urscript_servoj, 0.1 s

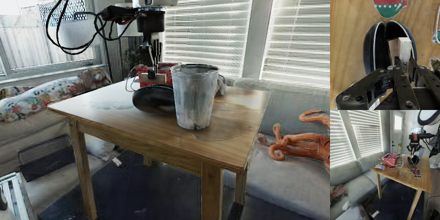R joints -11 -17 11 -133 3 117 56, 461 6 102, 0 0 -100, 84 54 0, 15. Camera 101 -445 231, 62 69 -39, 74 -67 -1
servoj([-0.1972, -0.2890, 0.1976, -2.3239, 0.0507, 2.0474, 0.9721])
rq_move(212)

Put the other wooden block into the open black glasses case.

servoj([-0.2027, -0.2727, 0.1696, -2.2802, 0.0436, 2.0134, 0.8751])
rq_move(255)
